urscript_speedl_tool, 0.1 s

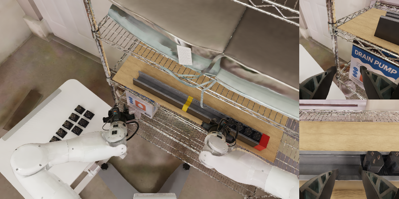R 338 959 331, 39 62 69, 87 0 -49, 39. L -132 1013 430, -5 54 84, 99 -7 10, 44. Camera 1206, 1 90 43, 100 -2 0

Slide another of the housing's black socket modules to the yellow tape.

speedl(in_tool([0.010, 0.004, -0.027, 0.00, -0.12, 0.01]), a=5) # right
rq_move(144) # right
speedl(in_tool([0.089, 0.152, -0.013, -0.45, 0.09, 0.28]), a=5) # left
rq_move(126) # left
